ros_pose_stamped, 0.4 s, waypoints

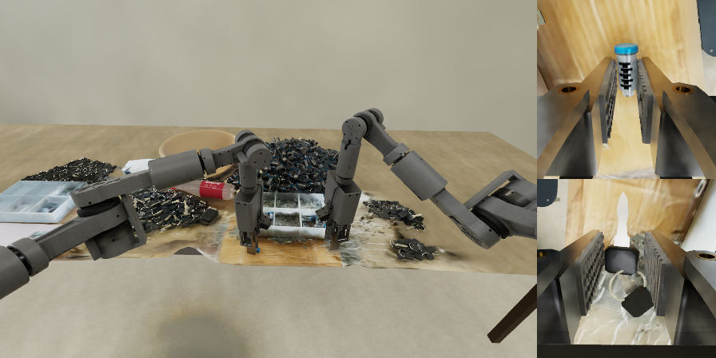R 543 -172 50, 1 -1 -100, 98 21 1, 25. L 546 45 19, 0 -1 -100, -96 27 -1, 13. Base. Camera 55 -1 574, 83 0 -55, 1 -100 0
right_pose: {position: {x: 0.5432, y: -0.1721, z: 0.0502}, orientation: {x: 0.628, y: 0.778, z: 0.001, w: 0.006}}
right_gripper: {position: 0.0254}
left_pose: {position: {x: 0.5462, y: 0.0450, z: 0.0195}, orientation: {x: 0.604, y: -0.797, z: 0.005, w: 0.001}}
left_gripper: {position: 0.0128}
base: {forward: 0.0000, left: 0.0000, turn_left: 0.000}

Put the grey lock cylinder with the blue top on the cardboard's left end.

right_gripper: {position: 0.0000}
left_pose: {position: {x: 0.5436, y: 0.0436, z: 0.0491}, orientation: {x: 0.603, y: -0.798, z: 0.003, w: 0.004}}
left_gripper: {position: 0.0000}
